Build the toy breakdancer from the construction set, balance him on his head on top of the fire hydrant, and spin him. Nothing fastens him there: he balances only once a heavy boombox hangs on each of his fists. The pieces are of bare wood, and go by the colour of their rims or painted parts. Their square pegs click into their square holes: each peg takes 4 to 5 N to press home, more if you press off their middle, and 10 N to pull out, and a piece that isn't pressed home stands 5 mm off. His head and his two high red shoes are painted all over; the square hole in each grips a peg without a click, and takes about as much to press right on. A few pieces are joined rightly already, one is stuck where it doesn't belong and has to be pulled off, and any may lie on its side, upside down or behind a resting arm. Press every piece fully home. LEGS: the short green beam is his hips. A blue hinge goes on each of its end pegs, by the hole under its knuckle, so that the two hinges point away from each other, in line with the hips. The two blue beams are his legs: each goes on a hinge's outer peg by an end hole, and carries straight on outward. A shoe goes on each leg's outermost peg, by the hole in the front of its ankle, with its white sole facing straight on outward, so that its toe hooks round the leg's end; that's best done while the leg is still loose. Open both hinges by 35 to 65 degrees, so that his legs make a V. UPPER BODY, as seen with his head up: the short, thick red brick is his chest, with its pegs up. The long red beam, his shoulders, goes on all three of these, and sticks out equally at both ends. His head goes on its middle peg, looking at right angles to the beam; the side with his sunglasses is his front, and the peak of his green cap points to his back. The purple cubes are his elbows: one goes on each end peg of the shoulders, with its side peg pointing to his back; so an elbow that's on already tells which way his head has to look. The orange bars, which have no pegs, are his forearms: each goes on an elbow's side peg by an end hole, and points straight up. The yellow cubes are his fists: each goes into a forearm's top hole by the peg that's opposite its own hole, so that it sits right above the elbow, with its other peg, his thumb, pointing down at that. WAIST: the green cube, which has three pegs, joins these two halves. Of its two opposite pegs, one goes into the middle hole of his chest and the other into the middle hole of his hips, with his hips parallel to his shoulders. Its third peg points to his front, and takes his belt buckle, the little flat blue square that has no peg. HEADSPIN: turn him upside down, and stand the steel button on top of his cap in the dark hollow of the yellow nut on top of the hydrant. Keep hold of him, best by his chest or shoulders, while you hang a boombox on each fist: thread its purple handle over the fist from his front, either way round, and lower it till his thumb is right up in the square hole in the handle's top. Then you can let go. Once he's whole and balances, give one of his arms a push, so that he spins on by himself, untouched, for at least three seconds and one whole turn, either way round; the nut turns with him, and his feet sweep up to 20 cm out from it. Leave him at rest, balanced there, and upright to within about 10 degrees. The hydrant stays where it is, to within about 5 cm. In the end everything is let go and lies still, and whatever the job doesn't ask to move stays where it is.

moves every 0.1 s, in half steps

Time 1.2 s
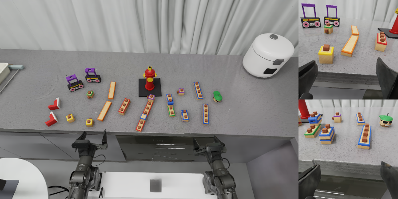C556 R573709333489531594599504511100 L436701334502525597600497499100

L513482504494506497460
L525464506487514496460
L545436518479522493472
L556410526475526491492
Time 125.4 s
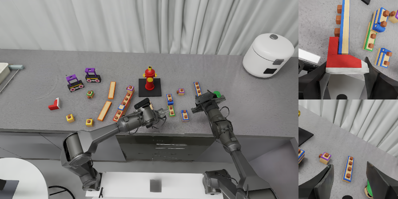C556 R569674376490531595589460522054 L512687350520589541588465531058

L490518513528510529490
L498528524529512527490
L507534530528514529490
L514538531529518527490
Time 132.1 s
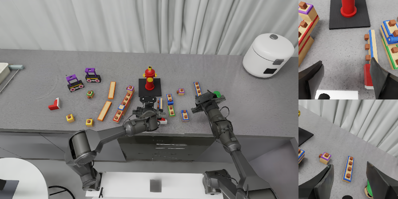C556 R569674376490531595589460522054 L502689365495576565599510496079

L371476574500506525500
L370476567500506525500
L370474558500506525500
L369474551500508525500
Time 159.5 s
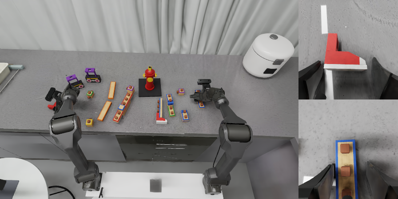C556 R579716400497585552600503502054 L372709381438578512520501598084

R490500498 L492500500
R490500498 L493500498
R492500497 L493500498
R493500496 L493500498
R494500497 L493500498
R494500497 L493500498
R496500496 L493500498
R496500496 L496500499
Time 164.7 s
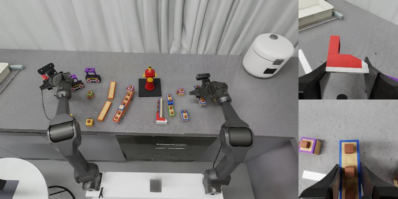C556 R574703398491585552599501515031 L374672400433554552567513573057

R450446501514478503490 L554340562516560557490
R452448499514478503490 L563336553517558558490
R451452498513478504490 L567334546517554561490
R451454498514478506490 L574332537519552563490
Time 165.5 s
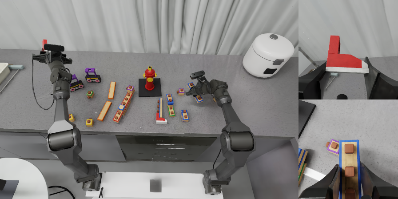C556 R564695397479581555593500536031 L389633410446512583573556539057

R449460491513478504490 L619344511533552557490
R449460491513478507490 L637358512537560547490
R449464491513478507490 L651372513542566538490
R449464491513478507490 L667404514535570533490
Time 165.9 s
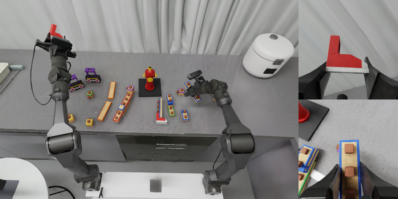C556 R559691395473579555589499546031 L405618412471489595567569528057

R448466489511480506490 L678430515529568536490
R448468486510480507490 L685472516520564541490
R448468486511480509490 L685508522512558547490
R448468486511478509490 L683542523508554548490
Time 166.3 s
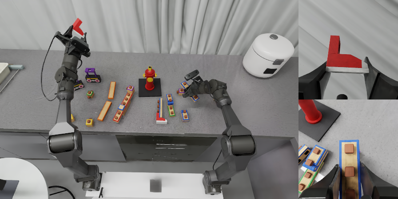C556 R554688394467576555584497555031 L430617416504480598552584515057

R449468485511478509490 L681560523503550547490
R448470483511478509490 L681564509508550545490
R448470483511480509490 L683562496509552544490
R447472482511480509490 L680560479513554540490
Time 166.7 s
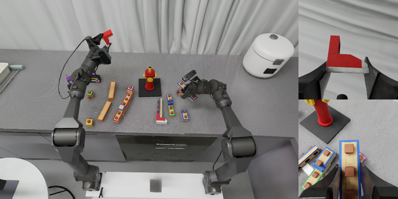C556 R549686392461574555577494563031 L456632419533488594524597504057

R448474481510480510490 L679558469516554537490
R448478481508480509490 L676558455519554534490
R448480481508480509490 L672556445519556531490
R447484479508478509490 L667554431521556527490
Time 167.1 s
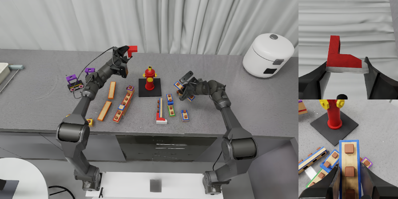C556 R544684390455572554571491570031 L481648414560497580496600507057

R447488476507478510490 L663552421524558524490
R447492476507478510490 L657550407525558520490
R447494476505478511490 L652548398527560516490
R448494478505480511490 L629536401522554509490
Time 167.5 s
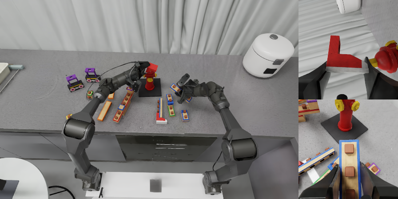C556 R539685387449570550562489577031 L504663402582505558477595523057

R452492479505484511490 L609522406518548502490
R458490482505488511490 L582514424511536495490
R463488485504490513490 L565508438504528490490
R468486490504492513490 L546504458496520484490
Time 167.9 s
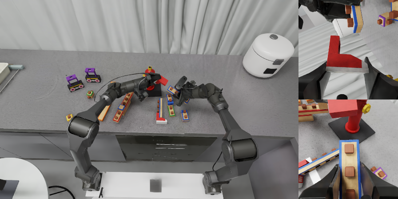C556 R536686384446569548557488581031 L515672392590511542473590535057

R470486492503494511490 L532498472490514481490
R472486494503496511490 L523486481489508480490
R475486494503498511490 L519478482490506479490
R475486494500498511490 L517468481493506479490
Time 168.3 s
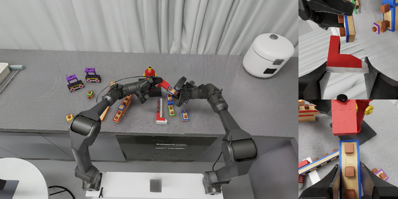C556 R535686384445568548555488582031 L517677391591513539473590533057

R476484495500498511490 L516464482495504477490
R476484495500498511490 L514460483495504477490
R476484495500498511490 L514458483493504476490
R476484495500498511490 L513456485493504476490
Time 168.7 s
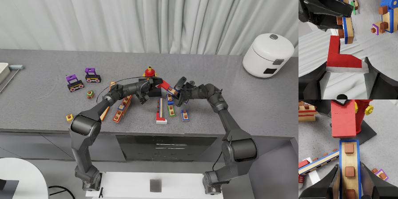C556 R535686384445568548555488582031 L517677391591513539472590534057

R476484495500498511490 L513456485493504476490
R476484495500498511490 L513456485493504476490
R476484495500498511490 L513456485493504476490
R476484495500498511490 L513456485493504476490
R482486495501498510490 L510460487493502479490
R487488496501500507490 L506466494493500481490
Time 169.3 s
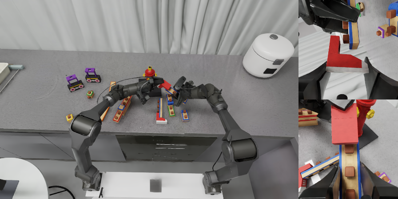C556 R533685384442566547556490583031 L518675389593510536477592533057

R493492498 L501474499496498487490
R496496499 L500476500497498489490
L499476501497498489490
L499476501497498489490
L500478500497498489490
L500478500497498489490
L499478501497498491490
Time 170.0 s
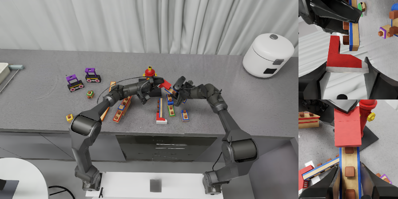C556 R532684384441565548555490583031 L519675389593509537479592532057

L500478500499498490490
L500478500499498490490
L500478500499498490490
L499478501499498490490
L499478501499498490490
L499478501499498490490
L499478501499498490490
L503482497497500491490
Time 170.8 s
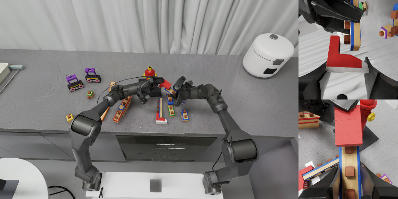C556 R532684383441565548556490582031 L519674389593507537480593532057

L509488494499502493490
L510492493
L513496493
L514500495497502497490
